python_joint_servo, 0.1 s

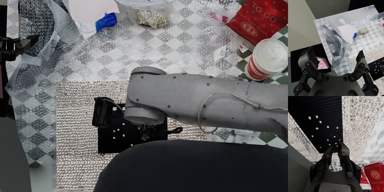R joints -5 -88 -25 -80 -12 -5 66, 316 45 46, -3 0 -100, 100 0 -3, 13. L joints 83 -84 -118 -117 61 -34 -69, 458 355 235, 80 -20 -57, -26 -97 -2, 121. Camera 169 37 1024, 20 2 -98, 10 -100 0
right.servo_j([-0.095, -1.538, -0.431, -1.399, -0.215, -0.081, 1.145])
right.gripper.move(0.013)
left.servo_j([1.452, -1.459, -2.052, -2.048, 1.063, -0.594, -1.200])
left.gripper.move(0.121)

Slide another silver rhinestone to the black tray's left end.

right.servo_j([-0.095, -1.539, -0.431, -1.398, -0.215, -0.081, 1.145])
right.gripper.move(0.014)
